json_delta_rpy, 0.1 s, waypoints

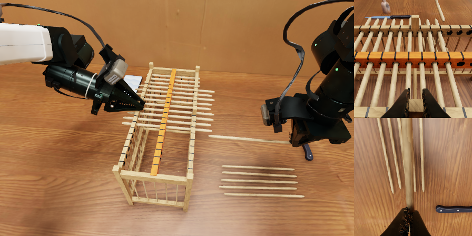R 284 -276 175, 2 -1 -100, 100 -2 2, 5. L 351 80 187, -4 -91 -41, -100 4 0, 12. Camera 23 -31 523, 66 3 -75, 7 -100 2

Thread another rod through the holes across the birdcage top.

{"right": {"position": {"x": -4.9, "y": 9.6, "z": 2.9}, "rotation": {"roll": 0.0, "pitch": -1.0, "yaw": -0.7}, "grip": 0.00}, "left": {"position": {"x": 2.0, "y": 0.0, "z": -6.0}, "rotation": {"roll": -0.1, "pitch": 0.6, "yaw": -0.2}, "grip": 0.00}}
